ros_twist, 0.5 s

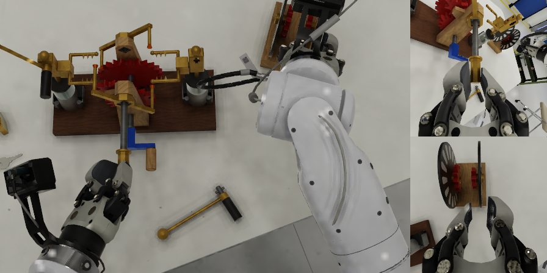R 545 -223 130, 62 -40 -68, -53 -85 1, 22. L 436 102 150, 75 -55 -35, -18 -69 70, 16. Camera 204 50 925, 30 -9 -95, -29 -96 0

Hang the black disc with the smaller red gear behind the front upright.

right_twist: {linear: {x: 0.027, y: -0.017, z: -0.019}, angular: {x: 0.01, y: 0.06, z: 0.01}}
right_gripper: {position: 0.022}
left_twist: {linear: {x: 0.000, y: 0.000, z: 0.000}, angular: {x: 0.00, y: 0.00, z: 0.00}}
left_gripper: {position: 0.000}
